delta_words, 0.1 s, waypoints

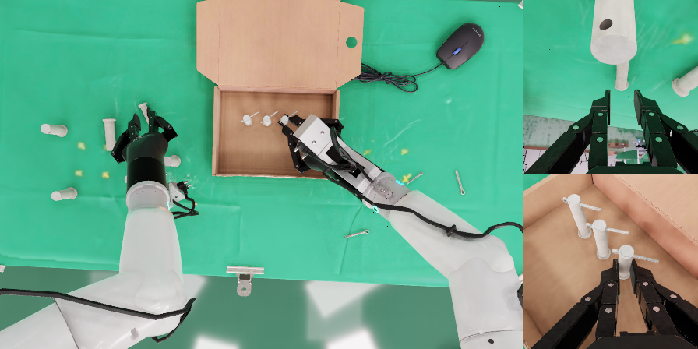R 36 842 70, -55 68 48, 66 0 75, 13. L -244 828 82, -25 78 57, -91 1 -41, 25. Camera 871, -1 100 -4, 100 1 0

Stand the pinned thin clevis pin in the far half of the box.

R left 4 away 2 tipaway 0 close 13 L right 1 down 24 near 5 tipaway 0 open 1
